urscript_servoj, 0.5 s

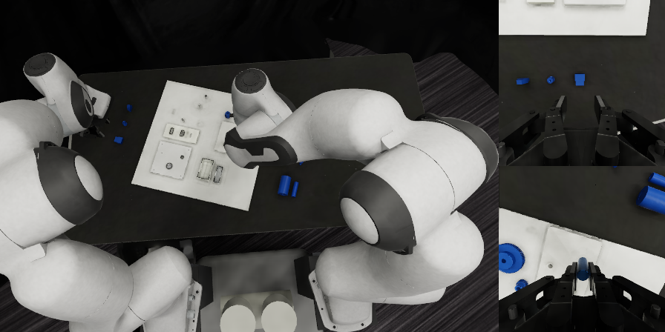R joints -8 9 36 -142 -9 148 81, 414 -21 98, -2 1 -100, -100 2 2, 14. L joints 31 11 -11 -133 4 144 80, 490 424 111, -1 0 -100, -95 31 1, 38. Camera 20 7 1091, 30 -2 -95, -9 -100 -1
servoj([-0.1383, 0.1546, 0.6241, -2.4789, -0.1484, 2.5875, 1.4119]) # right
rq_move(212) # right
servoj([0.5430, 0.2000, -0.1971, -2.3215, 0.0705, 2.5119, 1.3935]) # left
rq_move(142) # left

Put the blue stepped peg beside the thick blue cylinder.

servoj([-0.2165, -0.0655, 0.6042, -2.6909, 0.0750, 2.6277, 1.1147]) # right
rq_move(255) # right
rq_move(141) # left
